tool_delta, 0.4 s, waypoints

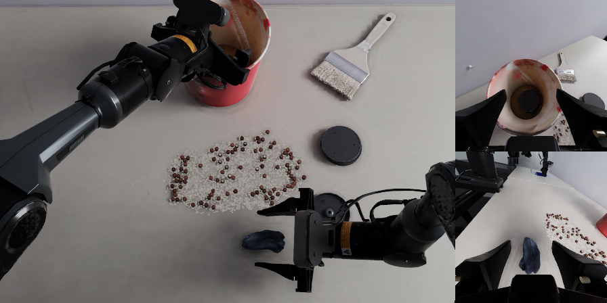R 56 812 194, -88 46 13, 7 -14 99, 78. L -18 669 485, 41 59 70, 85 2 -52, 93. Camera 850, -1 92 40, 100 1 0

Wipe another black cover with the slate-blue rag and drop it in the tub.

R533506480501498501501 L475554461491505515501
